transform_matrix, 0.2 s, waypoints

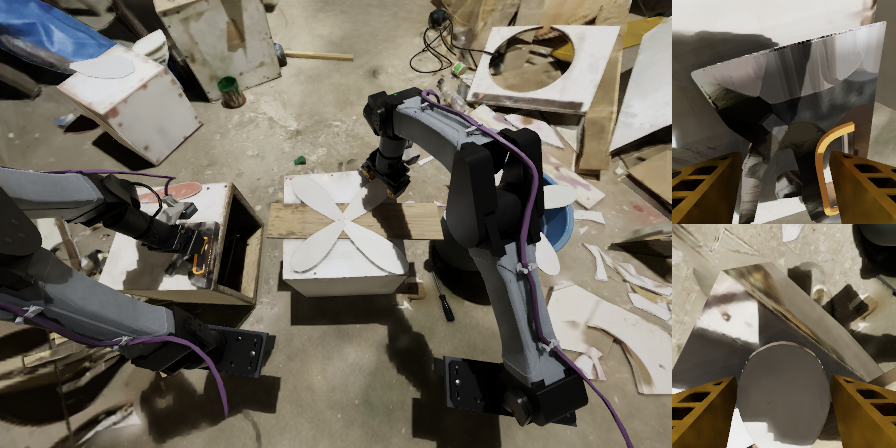R 432 -44 16, -5 3 -100, -65 -76 1, 62. L 211 434 10, -1 -19 -98, -2 -98 19, 60. Camera 59 0 600, 39 11 -92, 12 -99 -6
right matrix: 0.757 -0.651 -0.052 0.432 -0.651 -0.759 0.031 -0.044 -0.060 0.011 -0.998 0.016; gripper: 0.062
left matrix: 1.000 -0.018 -0.010 0.211 -0.020 -0.981 -0.192 0.434 -0.007 0.192 -0.981 0.010; gripper: 0.060

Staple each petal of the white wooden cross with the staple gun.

right matrix: 0.758 -0.651 -0.053 0.432 -0.650 -0.759 0.030 -0.045 -0.060 0.012 -0.998 0.016; gripper: 0.022
left matrix: 0.999 -0.031 -0.020 0.208 -0.035 -0.981 -0.192 0.430 -0.014 0.193 -0.981 0.048; gripper: 0.019
